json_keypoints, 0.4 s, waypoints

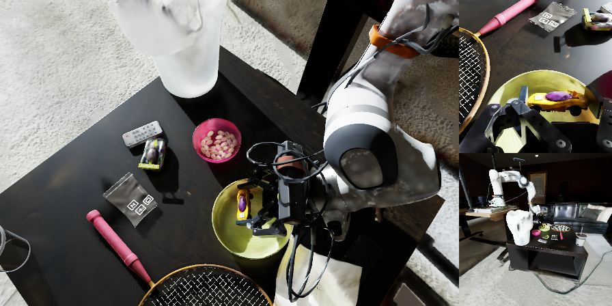R 590 176 76, 56 -54 -63, -70 -71 -1, 73. Camera 731 295 682, -30 -33 -89, -74 67 0
{"arm": {"points": [522.4, 241.3, 150.6, 622.6, 209.8, 76.1, 557.2, 143.1, 74.9]}}

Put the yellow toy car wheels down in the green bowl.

{"arm": {"points": [536.2, 237.0, 148.5, 625.2, 195.1, 74.9, 590.5, 154.9, 75.0]}}
